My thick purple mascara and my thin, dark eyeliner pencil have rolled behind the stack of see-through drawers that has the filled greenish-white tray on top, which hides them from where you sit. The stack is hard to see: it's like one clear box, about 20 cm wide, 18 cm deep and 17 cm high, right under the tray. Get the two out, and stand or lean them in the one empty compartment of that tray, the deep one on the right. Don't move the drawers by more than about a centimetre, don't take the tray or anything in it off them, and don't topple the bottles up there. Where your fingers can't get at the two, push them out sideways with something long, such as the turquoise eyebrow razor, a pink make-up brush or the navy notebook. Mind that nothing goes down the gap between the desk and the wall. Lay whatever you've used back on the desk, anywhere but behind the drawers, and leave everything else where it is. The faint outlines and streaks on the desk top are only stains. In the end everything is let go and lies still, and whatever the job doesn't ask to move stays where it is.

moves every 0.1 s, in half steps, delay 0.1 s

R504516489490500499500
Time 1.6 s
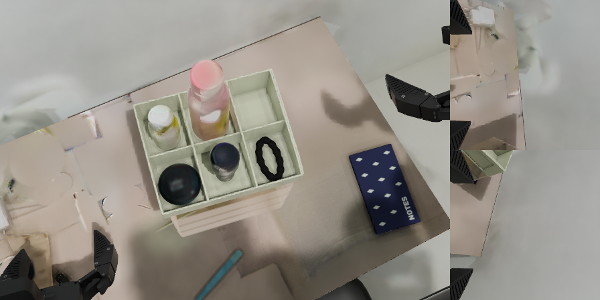C571 R563656346447556564576498565108e612647230 L437696287479558578596499527108e481646157

R507534479479498499500
R508548469466498499500
R517564461458498499500
R518572453458500494493
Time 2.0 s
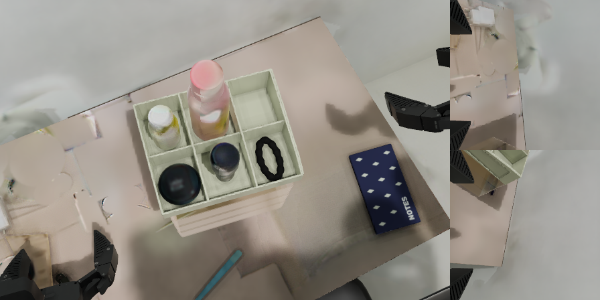C571 R565667339446569548575513565108e615646235 L437696287479558578596499527108e481646157

R520584447456502492493
R511590434466506487493
R525598426472512478500e568456493
R526600416473516474500e545466479
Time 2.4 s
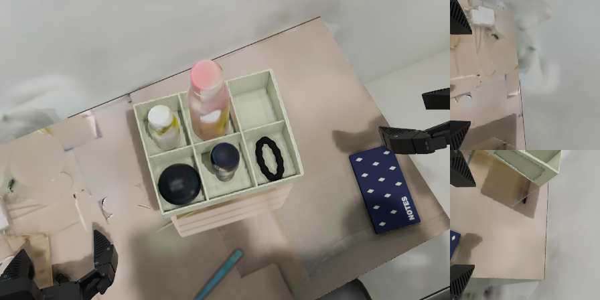C571 R567683327452581534578522559100e621643236 L437696287479558578596499527108e481646157

R532610410477520469500e515482461
R535620400477526469500e483498437
R528618398477526473500
R528606415481528475500
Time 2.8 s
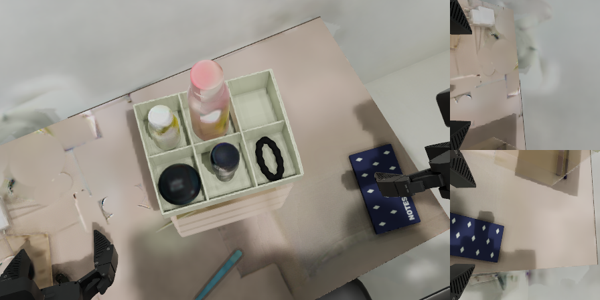C571 R574704312476593528590510542100e621641229 L437696287479558578596499527108e481646157

R532600422483530475500
R520588439486522485500e479498461
R512578458491514491500e508488482
R510560476494506494500
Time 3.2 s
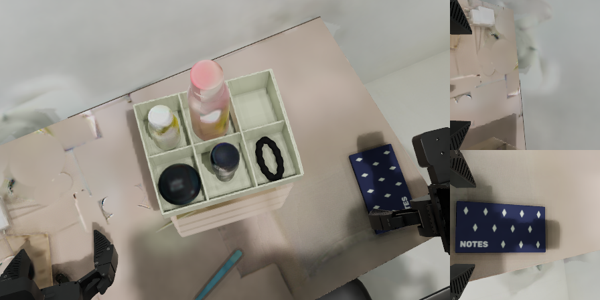C571 R580722301493597523597501526100e614643220 L437696287479558578596499527108e481646157

R503544486
R499520496e525490508
R502508494e521490507
R503504497
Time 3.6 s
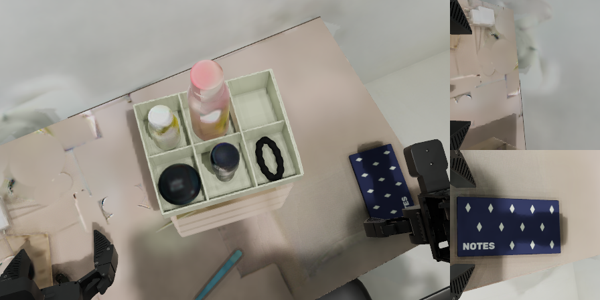C571 R580727300494597522597500525100e617641221 L437696287479558578596499527108e481646157

R503502497
hold
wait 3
R501508498
R501516496
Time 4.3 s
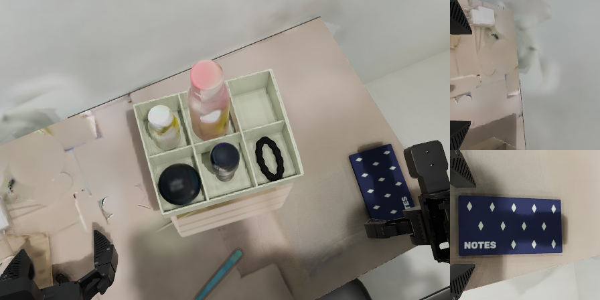C571 R580727300494597522597500526100e618641221 L437696287479558578596499527108e481646157

R502520494
R501518496e530486512
R501512498501500498490e531486515
R504508495501500498490
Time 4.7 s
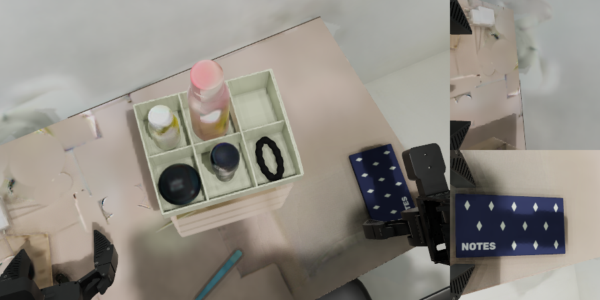C571 R581730300495597522597500525099e621639222 L437696287479558578596499527108e481646157

R498504493500500500474
R499502497500500500478
R498502499500500500485
R501502498498500499486e508496507
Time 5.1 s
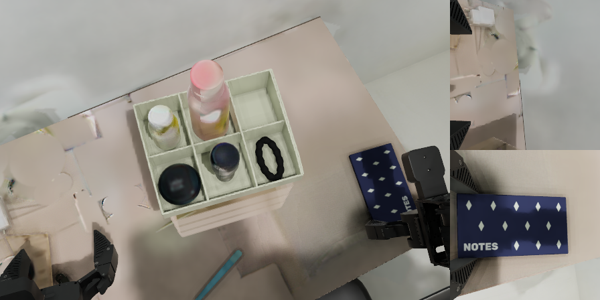C571 R580731299494597522597500525086e623638223 L437696287479558578596499527108e481646157

R500502500498500499486e508496507
R500502500500500500486
hold
hold
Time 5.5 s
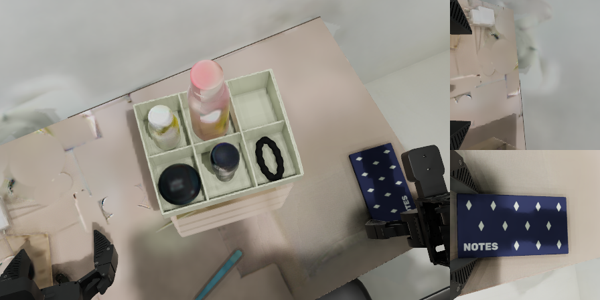C571 R580731299494597522597500525086e623638224 L437696287479558578596499527108e481646157

hold
hold
R496478513500494500490
R490454530498488499490
R478438573503474499490
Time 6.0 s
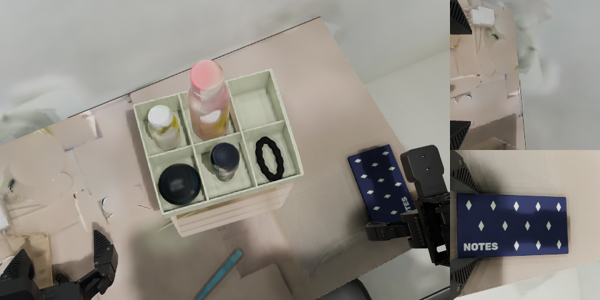C571 R580728299494598519596500529086e625638230 L437696287479558578596499527108e481646157

R468436601504462499490e530504630
R466452609504454499490e546480659
R470472602503452497490
R469484593501450498490
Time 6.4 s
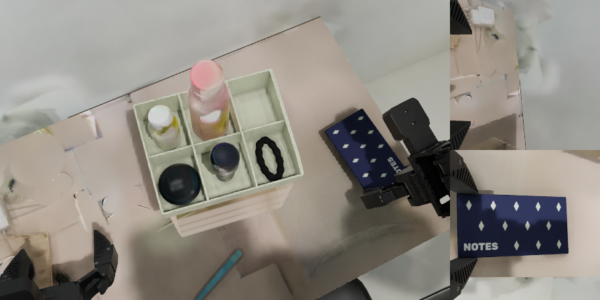C571 R573719318488598517582500557086e630636254 L437696287479558578596499527108e481646157

R469484593503450499490e526428650
R475484593503450497490e517418640
R477488587502450494490
R477492587503452497490
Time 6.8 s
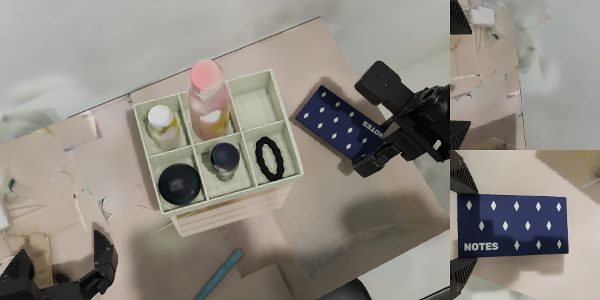C571 R567717334483598511557500582086e632624279 L437696287479558578596499527108e481646157

R473492586503452499490
R479496582503452497490
R477498581503452497490
R480502578501452498490
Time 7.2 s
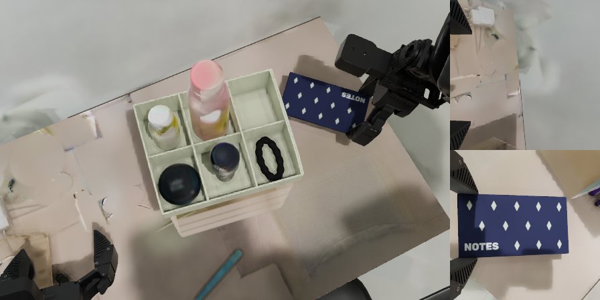C571 R562717350481598505525500597086e626617294 L437696287479558578596499527108e481646157

R479504577501452498490
R477506577501452498490
R473508575500454500490
R466516565502462501490
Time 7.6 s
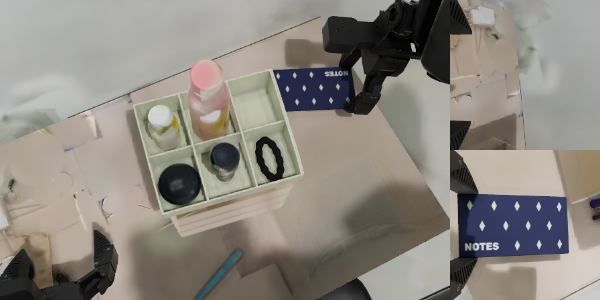C571 R557719364481598497489500599086e617616302 L437696287479558578596499527108e481646157

R460526552502470501490
R458526530500480500490
R468520521500488500490
R482508511
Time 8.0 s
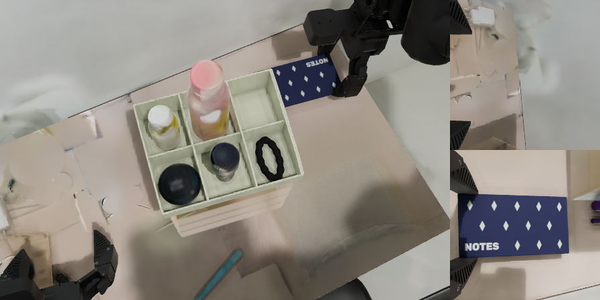C571 R551724371482598495473500596086e605619307 L437696287479558578596499527108e481646157

R492502506
R496498505
R495498503
R493498502
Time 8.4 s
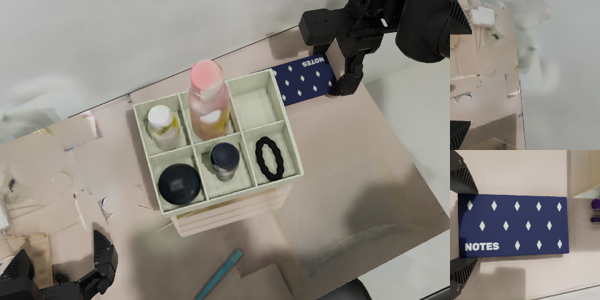C571 R550724371482598495472500596086e603620307 L437696287479558578596499527108e481646157

R493498502
R496498501
hold
hold
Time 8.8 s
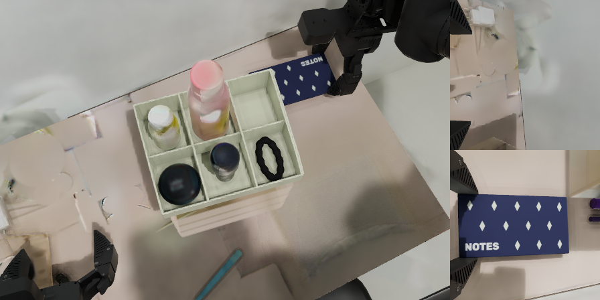C571 R550724371482598495472500596086e602620307 L437696287479558578596499527108e481646157

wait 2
R487510496
R472520489501500498490
R451524482
R442524479
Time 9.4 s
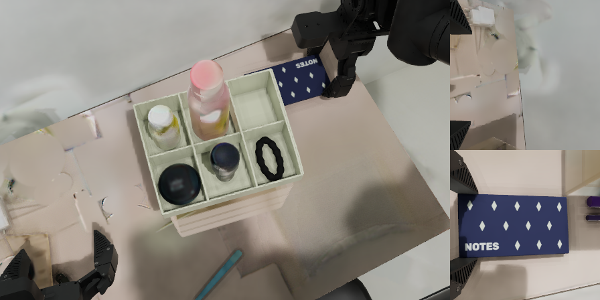C571 R545727370482598495472500596086e599621307 L437696287479558578596499527108e481646157

R437516479
R439506480
R436500483
R432498482
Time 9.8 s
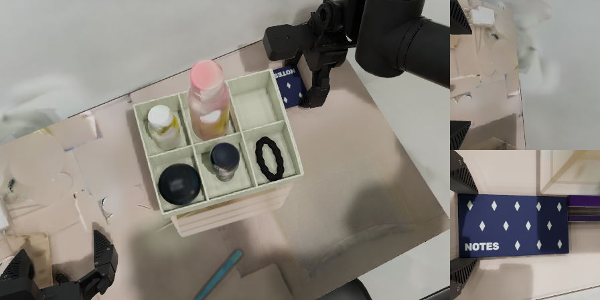C571 R533729366483598495473500596086e592624307 L437696287479558578596499527108e481646157

R433498480
R435498480
R444500484
R453500489
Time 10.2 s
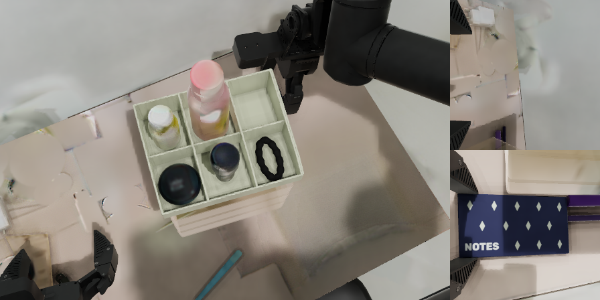C571 R521729362482598495472500596086e586625307 L437696287479558578596499527108e481646157

R470500494
R478498495
R490500499
R496500499e496508494
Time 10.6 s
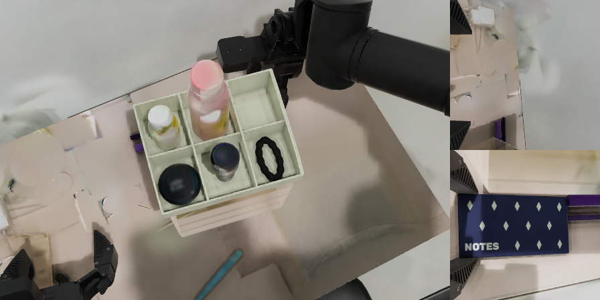C571 R517729361482598495472500596086e582626307 L437696287479558578596499527108e481646157

hold
R497500497
R497500497
R496500499
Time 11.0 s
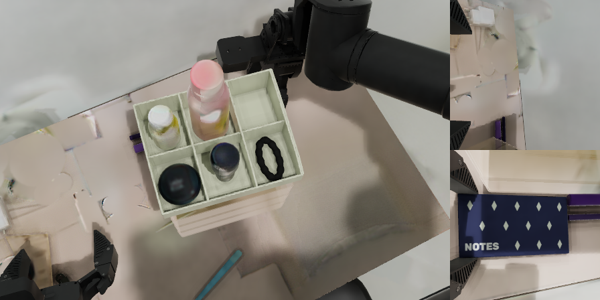C571 R517729361483598495472500596086e582626306 L437696287479558578596499527108e481646157

hold
hold
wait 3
R521496507 L505506510499492491495
R541492516 L511512518495484484495
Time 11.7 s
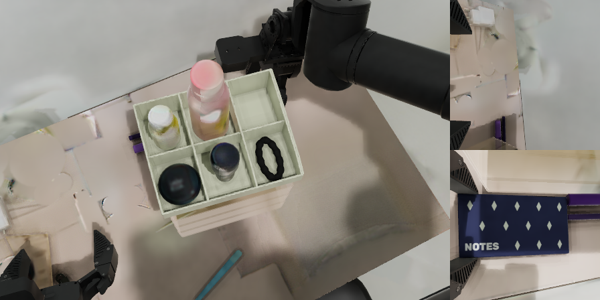C571 R517728361482598495472500596086e584626307 L437697287478560577596498529108e482647159

R581488529 L518512535494474473488e520530555
R606484535 L521512545492466466490e516534571
R624482539 L520514547492466466485
R623482537 L520516547492466466489
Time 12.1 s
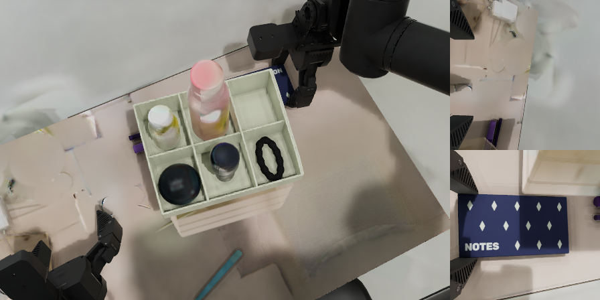C571 R536725368482598495472500596086e596623307 L441701294476569568584479550095e484652170

R613480508503514499490 L518522542490466465486e470524558
R608478485503526499490 L520522542490466465490
R578480442500538500490 L518522542490466465486
R552482418499548502490e593500442 L521522545491466463490e475514557
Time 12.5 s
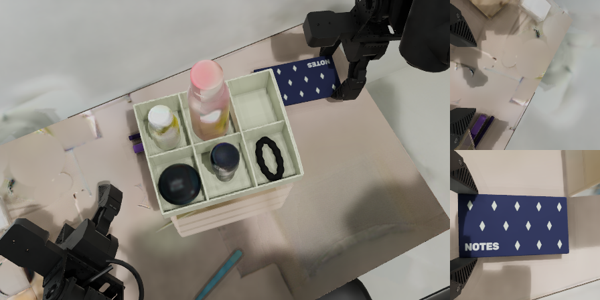C571 R556721366482598500491498600086e613620302 L445706301480580557560464571080e481657182

R533486399499548504490e578506437 L519524544490466465486e471512556
R535488400499550502490 L522524543489466465490
R539492403498550499490 L525522546489466465486
R532494403499548502490 L524518548489466465490e474504565
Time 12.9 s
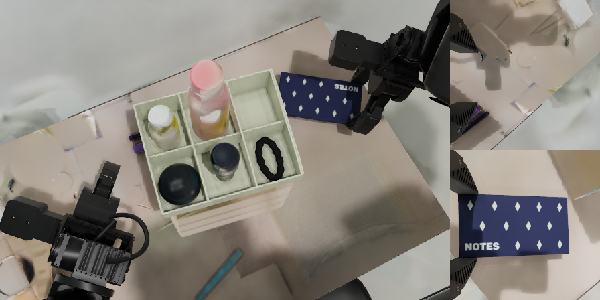C571 R563719348482598507527498596086e626622289 L449710309488588546529459586065e477659194

R530504404499550502490 L526516549484468465485e466502571
R524512403499552504490 L522514549482470466489
R521518404499552504490 L522508556482470465485
R521520406499554504490 L520506555480470464490e461484592
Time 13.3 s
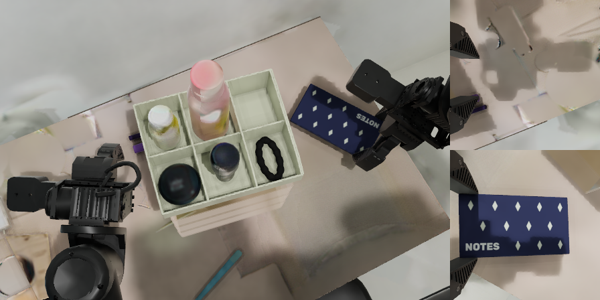C571 R569720331486598515560497580086e628632269 L454714318503594533497467594050e472658210

R518526407498550506490 L517504556478472465486e455476597
R518534407498548506490 L513502555477472467490
R516538434497528501490 L513510549481478475489
R506538458497510501490e511492468 L518520542484482478493
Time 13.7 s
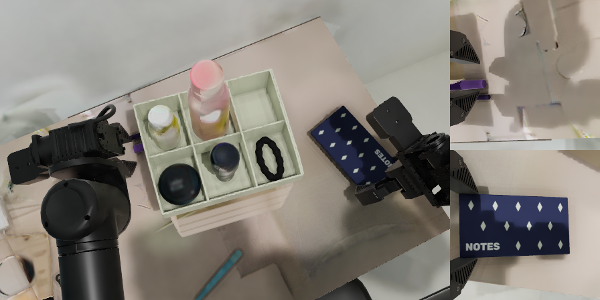C571 R572726314488598517581500559086e623643247 L457715328521595521472485595036e466653227

R505526485e525484500 L513530525491490489495
R509522484 L506530515
R503510492 L508520503e484496505
R501504496 L504506501e485498501
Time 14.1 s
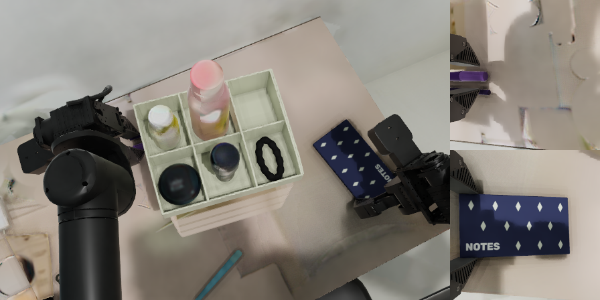C571 R573730312488598518582499558086e625642244 L460721332526595519467490594031e464650234

L497500501
L499498502
hold
hold
R501500498500500500515 L501512503
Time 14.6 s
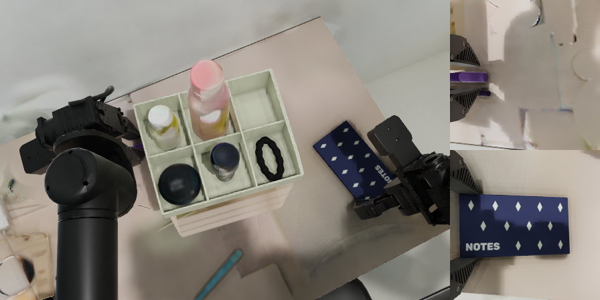C571 R573730312488598518582499558086e625642243 L460721332525595519468490594031e462649234

R501500498500500500515 L504524506500498500500
R500500500500500500512 L509528503
R499500502500500500506e513492513 L511524504e483492507
Re516490516 L506516502e473492504
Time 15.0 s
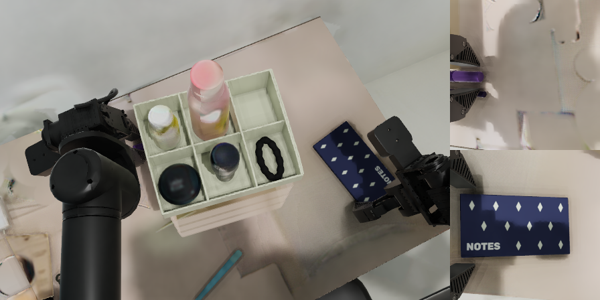C571 R573730312488598518582500558100e625641244 L461725333526595520466490594031e462649235

L496510501
L499504502499500502477
L502502501500500500477
L502502501500500500482e481496500
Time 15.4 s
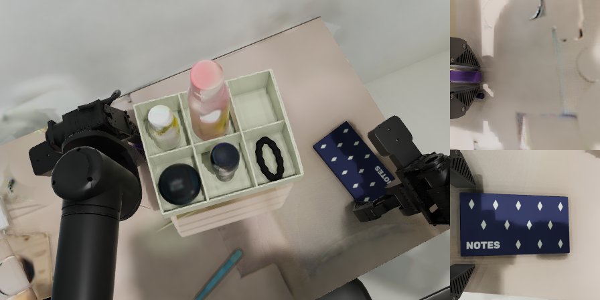C571 R573730312488598518581499558100e627640245 L461727333524595519467490594016e459648236

Re511492512 L500502500500500500493e481496500
Re511492512 L499502497499502502493
L501502498500500500493
hold
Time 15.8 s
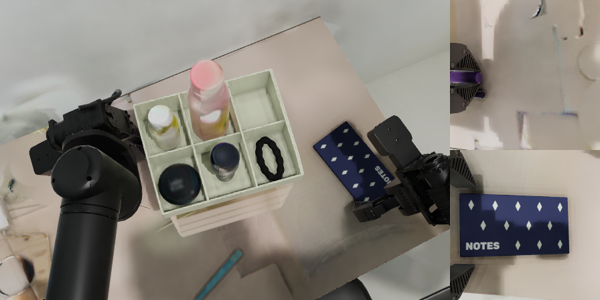C571 R573730312488598518582499558100e628640246 L461727333524595519467489594016e458647236

hold
hold
hold
hold
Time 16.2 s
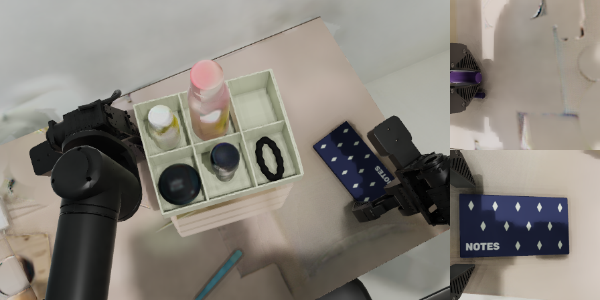C571 R573730312488598518582499558100e628639246 L461727333525595519467490594016e457647236

hold
hold
R500472500507500504500 L489476507504508508490
R500444500513500511500 L479452514507516517490
R507432504515500511500 L467414529512526527490
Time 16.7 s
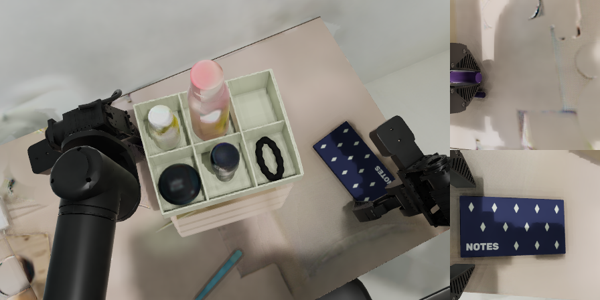C571 R572725312484596522582500558100e631637243 L459723334520596519472487595016e454647235

R513434504516500509500 L464390539515534530490e437476500
R517434512514500509500 L470382545519538532490e429468504
R522438516512500508500 L479390544518538534490
R521446520513500506500 L499398542519540532490
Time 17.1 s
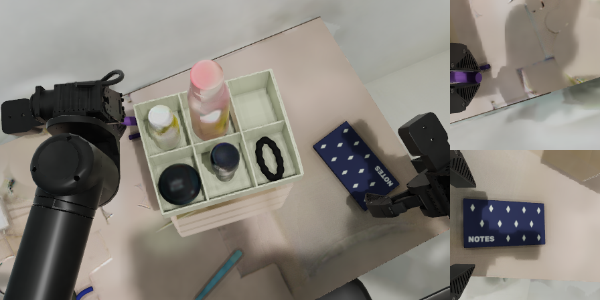C571 R574712315477592532582500558100e637629237 L453702341505596526501474596016e444643235

R519458513509500505500 L505404542518542529490
R515470507506500502500 L514410540516542527490
R512478508504500501500 L520412542516542527490
R505488504 L527414540516542527490e461458521
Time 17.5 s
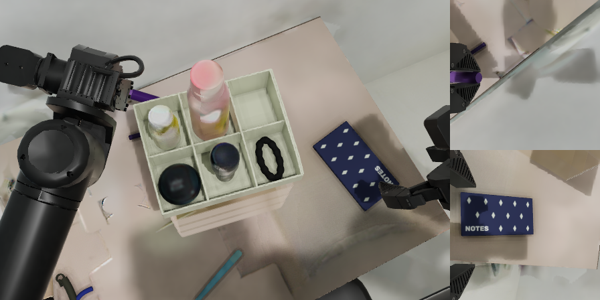C571 R577706317475590536582500558100e641625234 L455685348496593537534467588016e438637238

R503496503 L532414538519542525490e461454521
L539414534518542527490
L544414532518542527490
L556410529520540528490
